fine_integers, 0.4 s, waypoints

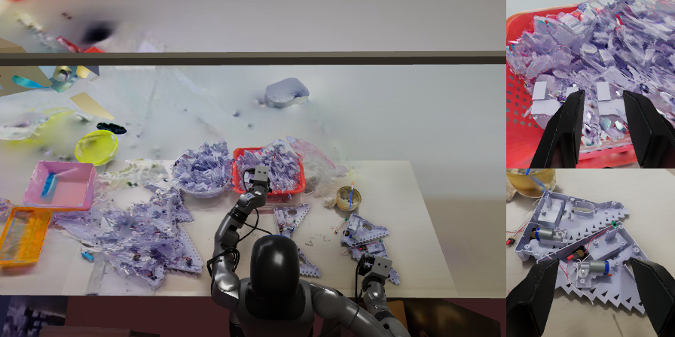R 164 -360 87, 85 -26 -46, -29 -96 1, 58. L 456 43 133, 82 -10 -56, -12 -99 -1, 31. Camera -120 45 1102, 54 3 -84, 5 -100 -1
16385,-35972,8691,25285,-3734,15316,5792,45572,4266,13284,27272,-1782,14466,3078

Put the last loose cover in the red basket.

16365,-35968,8667,25285,-3728,15315,5938,40498,7459,12052,27494,-3440,12754,3128
